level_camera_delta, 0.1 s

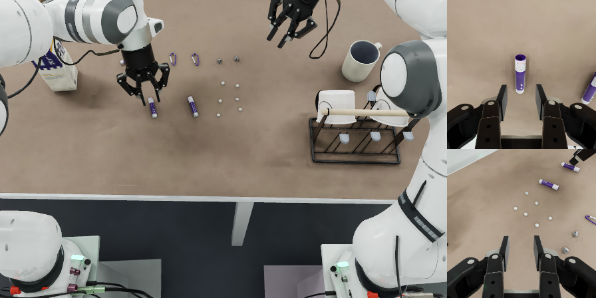R 145 850 684, -50 66 -56, -74 1 67, 33. L -187 953 568, 12 92 -38, 96 0 28, 36. Camera 998, 1 91 40, 100 -1 0

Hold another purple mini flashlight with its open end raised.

R500500500500500500499 L498500498499500500501
